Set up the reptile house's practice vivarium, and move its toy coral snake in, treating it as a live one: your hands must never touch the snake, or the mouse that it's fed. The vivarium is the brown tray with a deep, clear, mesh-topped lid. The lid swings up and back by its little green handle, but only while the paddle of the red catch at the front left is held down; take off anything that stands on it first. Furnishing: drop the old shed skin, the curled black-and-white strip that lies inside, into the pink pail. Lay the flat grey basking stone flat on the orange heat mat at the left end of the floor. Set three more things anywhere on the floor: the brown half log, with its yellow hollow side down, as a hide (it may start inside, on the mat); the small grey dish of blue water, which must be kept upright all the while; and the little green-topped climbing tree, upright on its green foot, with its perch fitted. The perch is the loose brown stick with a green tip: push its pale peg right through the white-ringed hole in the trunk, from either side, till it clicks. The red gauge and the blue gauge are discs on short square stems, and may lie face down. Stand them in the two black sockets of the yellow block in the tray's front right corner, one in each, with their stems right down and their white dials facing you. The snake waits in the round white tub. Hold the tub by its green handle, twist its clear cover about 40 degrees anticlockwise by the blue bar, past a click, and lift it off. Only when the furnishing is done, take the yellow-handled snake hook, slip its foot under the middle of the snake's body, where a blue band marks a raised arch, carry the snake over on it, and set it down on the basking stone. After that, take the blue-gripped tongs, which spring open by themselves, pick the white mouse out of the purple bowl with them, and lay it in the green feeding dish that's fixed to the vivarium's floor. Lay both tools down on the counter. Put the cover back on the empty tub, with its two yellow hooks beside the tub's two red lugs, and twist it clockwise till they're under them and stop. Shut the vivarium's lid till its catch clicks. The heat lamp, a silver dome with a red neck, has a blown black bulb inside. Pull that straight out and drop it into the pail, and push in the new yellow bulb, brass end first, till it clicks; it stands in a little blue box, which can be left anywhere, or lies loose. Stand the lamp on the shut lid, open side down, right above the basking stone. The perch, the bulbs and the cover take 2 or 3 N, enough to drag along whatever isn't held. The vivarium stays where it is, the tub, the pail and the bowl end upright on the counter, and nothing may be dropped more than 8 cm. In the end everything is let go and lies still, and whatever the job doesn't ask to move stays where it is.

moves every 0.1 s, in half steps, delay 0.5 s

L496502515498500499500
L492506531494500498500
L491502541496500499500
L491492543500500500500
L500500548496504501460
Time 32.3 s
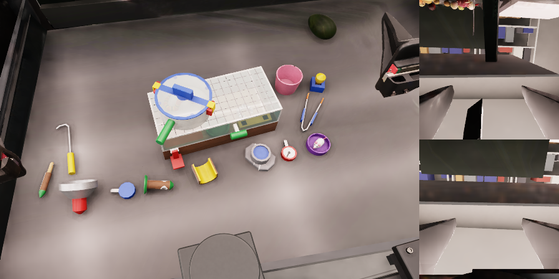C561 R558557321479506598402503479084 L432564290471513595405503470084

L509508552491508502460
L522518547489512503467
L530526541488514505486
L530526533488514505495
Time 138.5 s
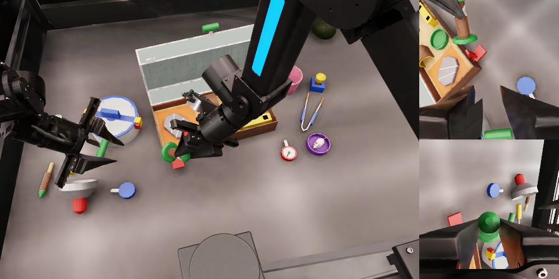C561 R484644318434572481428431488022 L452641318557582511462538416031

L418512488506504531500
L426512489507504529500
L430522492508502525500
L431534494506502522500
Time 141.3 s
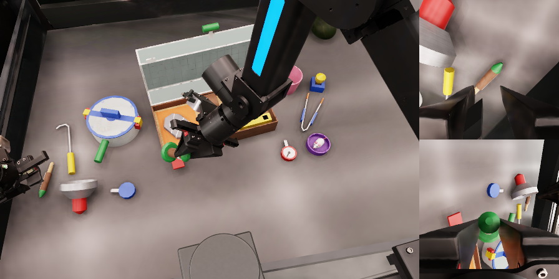C561 R484644318434572481428431488022 L401665310503597525411514456031

hold
L502504499
hold
hold
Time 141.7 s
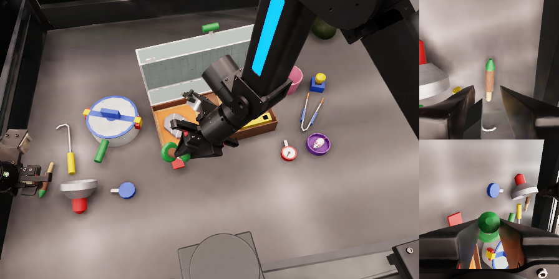C561 R484644318434572481428431488022 L401665310503597523400502505031

hold
hold
hold
L501526504
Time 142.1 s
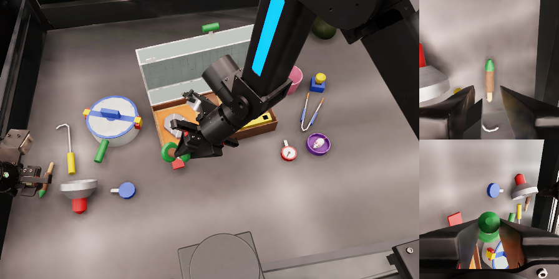C561 R484644318434572481428431488022 L401665310503597523400501507031

L502552507
L503554505
L501538504
L496522507
L498518508
L499510504
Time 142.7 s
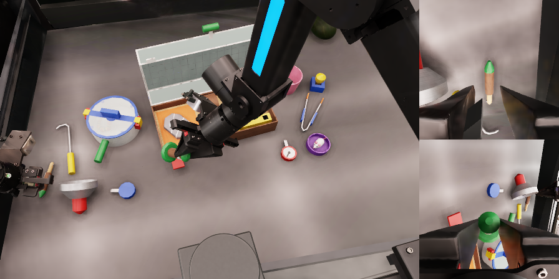C561 R484644318434572481428431488022 L400667311503597523400501508031

hold
L498500499500498500469
L498500499500498500469
L498500501500500500482
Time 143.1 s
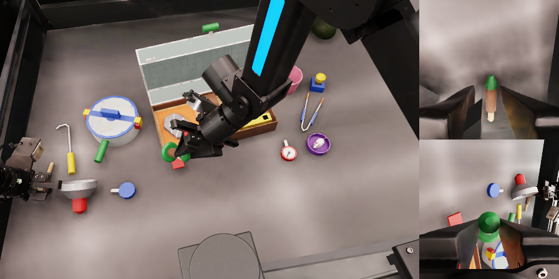C561 R484644318434572481428431488022 L401676311503597523400501508031

L498500499500500500487
L501500498500500500488
L501500498500500500488
L501488498
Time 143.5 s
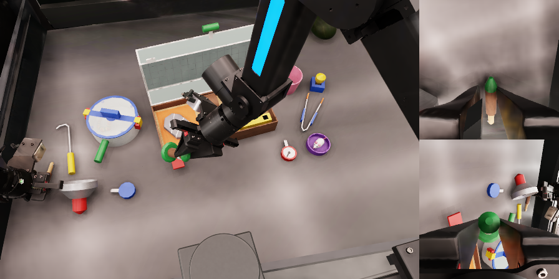C561 R484644318434572481428431488022 L401677311503597523400501508016

L501474498
L498454501
L497442505
L499460504
L500484500
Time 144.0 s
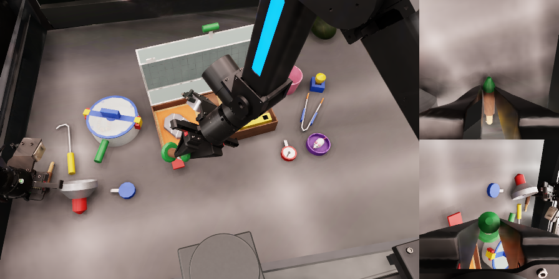C561 R484644318434572481428431488022 L401677311503597523400501507014

L503498497
hold
hold
hold
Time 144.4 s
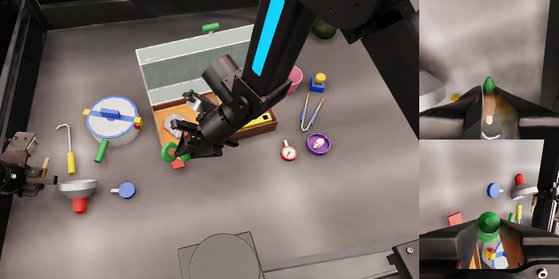C561 R484644318434572481428431488022 L401669312503597524400501507014

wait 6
R501498502494508498490 L513472497497504495490
R501496502488514499490 L526446497496508491490
R503494505484520500490 L533430499495510488490
R501494502485516500490 L528454497496508491490
R499492502485516500490 L531456494494508490490
R499490502484516500490 L536446491495510488490
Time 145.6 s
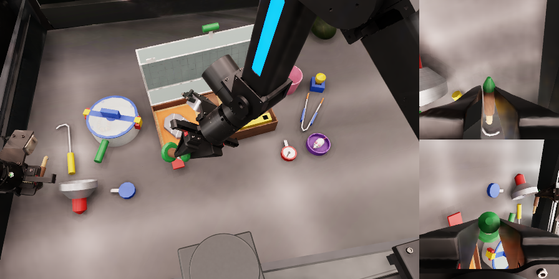C561 R484644318434572481428431488022 L401667311503597523400502507013

R501488502482520499490 L540430496495512486490
R499490502485514500490 L530454498497508489490
R499492502483516502490 L542464491493510486490
R501490502479520501490 L556462486493514481490
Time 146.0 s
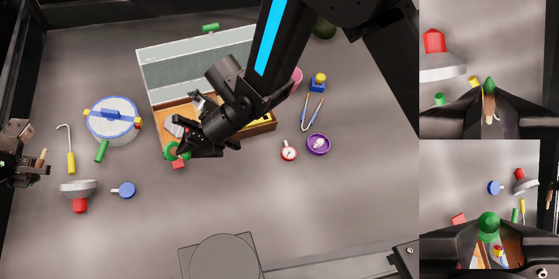C561 R485644318433572483427432501022 L405657311509598520401506512013

R501490504479520501490 L558456493493516481490
R501488502477524500490 L566468493492520477490
R501486504473528499490 L575480489487524470490
R501486504471532499490 L584488487486526467490
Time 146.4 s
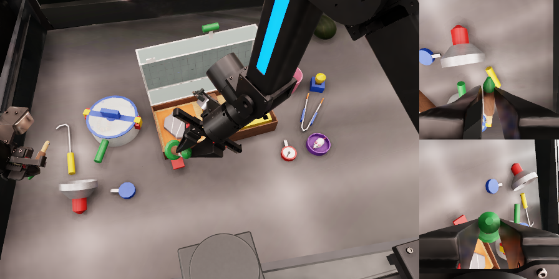C561 R485643319432571483427433512022 L410647311515597517402512517013

R503488505471532499490 L587494484486526467490
R501490502479522501490 L564498486490518477490
R501490504479522501490 L561498487490518477490
R501488504475524500490 L569500490488520474490
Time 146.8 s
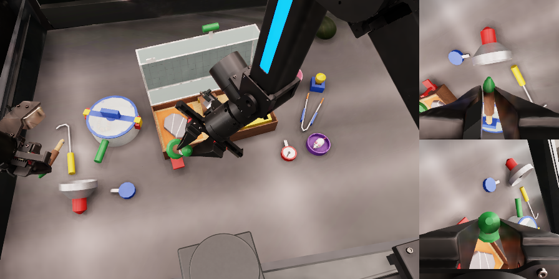C561 R485642320430570484430436532022 L421640309528596509407525526013

R501490504480520499490 L561500489490516477490
R500492500490510499490 L564496486490518475490
R501496498496504501490 L568496487489520472490
L559496489490516477490
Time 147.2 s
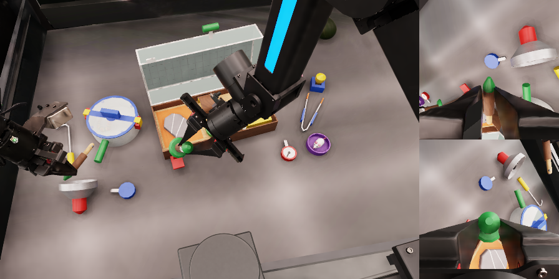C561 R486641321428568486436443551022 L434638307543590497417542536013

L566496487488518476490
L570496486486520474490
L560496485490516477490
L556492486489516478490
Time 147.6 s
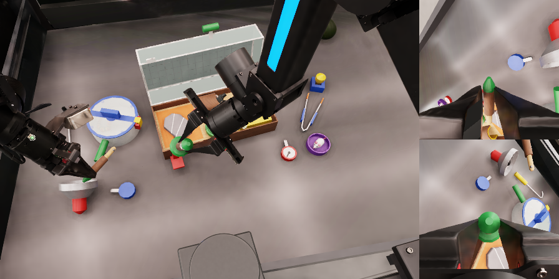C561 R486639321428568487441448562022 L443639305552584487426553541013

L548494492491514479490
L553494489489514478490
L545494487490510483490
L532494498493506488490
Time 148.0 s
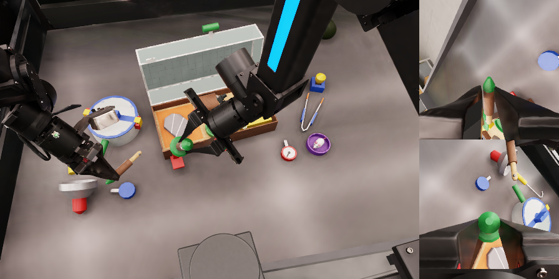C561 R486639321427568487441449563022 L455639304561575475439565546014

L524494504496502493490
L521496506495500495490
L519496505495500495490
L517496505495500497490
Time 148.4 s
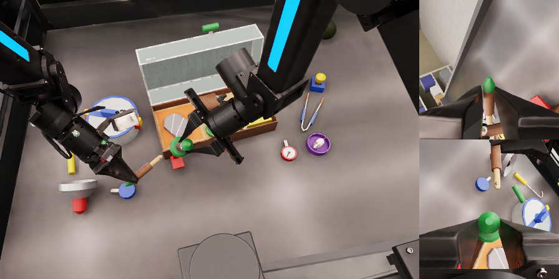C561 R486639321427567487442449563022 L465638302566566464453574548014

L518496503495500497490
L518496503495498497490
L514498502495498497490
L509498498495498497490
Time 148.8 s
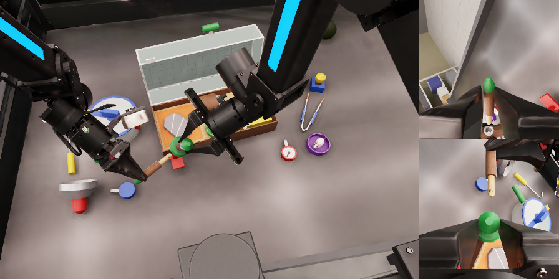C561 R486639321427567487442449563022 L469638304567563462457576549014

L507498496495498497490
L505496495
L505496495
L505498495
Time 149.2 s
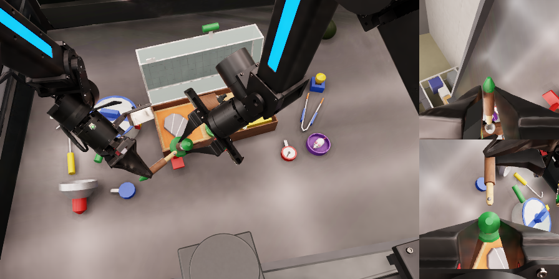C561 R486639321427567487442449563022 L471638305567563461457576549014

L505498497
L503498497
hold
hold
hold
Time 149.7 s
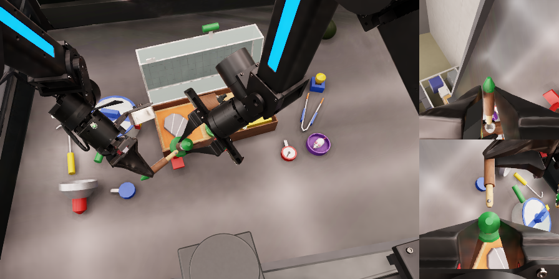C561 R486639321427567487442449563022 L472638305568562461457576548014

L501498502498502501490
L500498506493502502490
L501498504496502501490
hold
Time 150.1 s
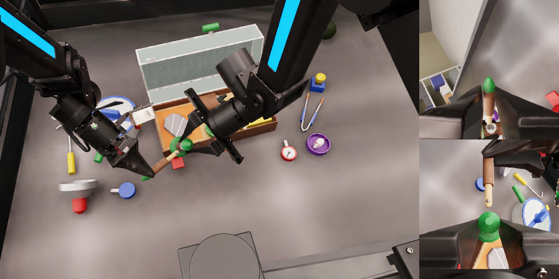C561 R486639321427567487442449563022 L472638305569561461458578547014

L501502502
L507502506
L510502509
L510500511
L510500511
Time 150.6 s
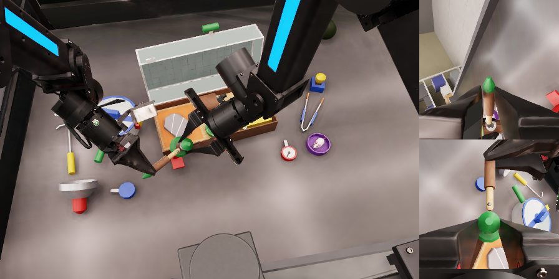C561 R486639321427567487442449563022 L473637306568560459458579545014

L510500511
L511500511
L513498512
L510498509
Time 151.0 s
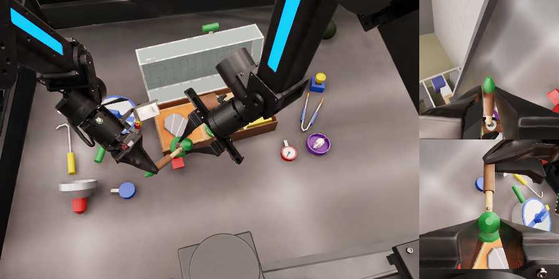C561 R486639321427567487442449563022 L474638307568560458458579546014

L509498506
R497498497 L509496506
R497498497 L509496506
R497498497 L509498506
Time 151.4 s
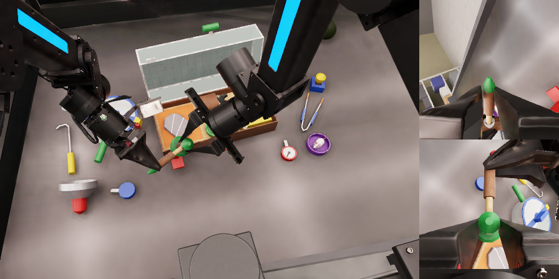C561 R486639321427567487442449563022 L475638308568561458458579545014

R497498497 L509498506
R497498497 L507496506
R497498497 L507496506
hold
R504502507
R504502507
R504502507
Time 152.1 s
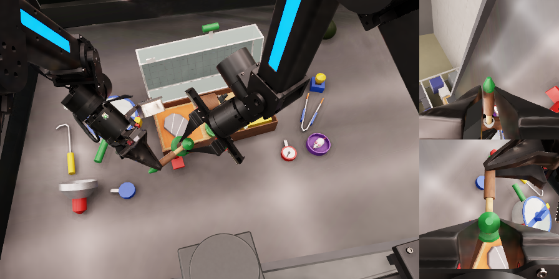C561 R486639322427568488442449563022 L475638309567561457457578545014

R503502505
R503504505
R503502503
R503502503
R501502502
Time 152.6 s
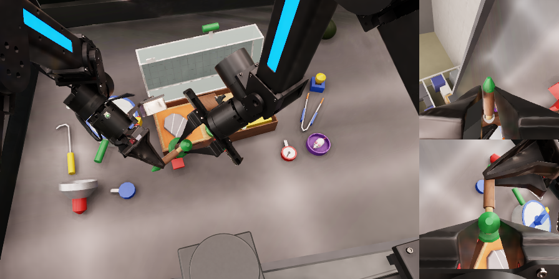C561 R485639320427567486441449563022 L477638310568560459458579545014

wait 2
L505500503
L512500509
L517500513
R501502496 L521502516
R500500494 L524500517
R500500494 L525500515
R497498495 L520498511
R497498495 L514498508
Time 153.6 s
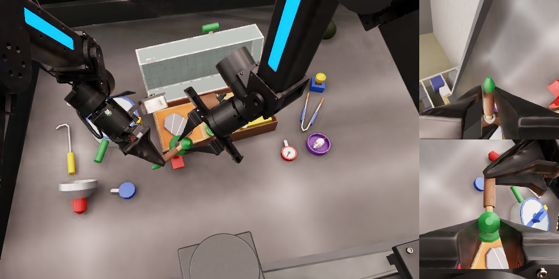C561 R486639322427567488442448563022 L477637311567561458457578546014

R497498495 L512500507
R497498495 L512500507
R497498495 L512500507
R497498495 L509498505
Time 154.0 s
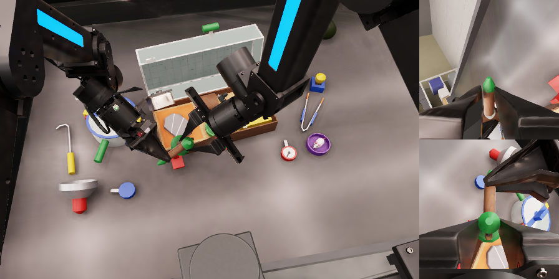C561 R486639322427568488442449563022 L479638313566562457457578546014

R495498495 L502498501
R495496497 L499498498
R495496497 L493498494
R496496499 L493498496
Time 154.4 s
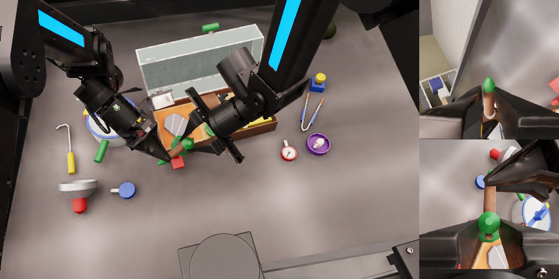C561 R486639322428568488442449563022 L479638313566561457457578545014

L494498498
L496500501
hold
hold
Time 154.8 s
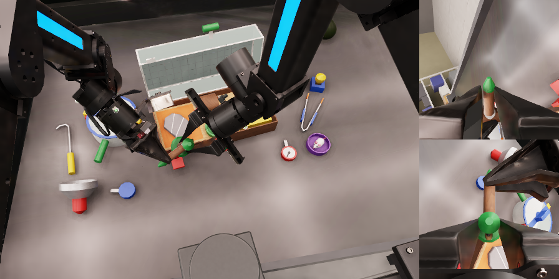C561 R486639321428568487441449563022 L479638312568560458457579544014

hold
hold
hold
hold
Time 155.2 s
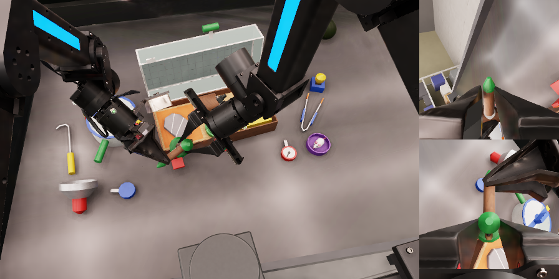C561 R486639321427567487442449563022 L479638312568560458458579544014

L498500499499502502518
L498500499499502502518
L496500499499500502514
R503502505 L493502496
R503502505 L493504496
R503502503 L495504497
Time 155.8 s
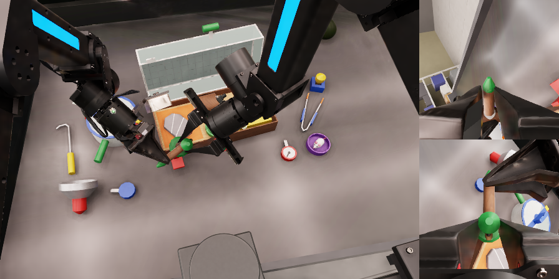C561 R486639321427567487442449563022 L479638312568560459458579545015

R506502502 L497504497
R504502501 L479494494
L462484494
R519508524491512495490 L452476495
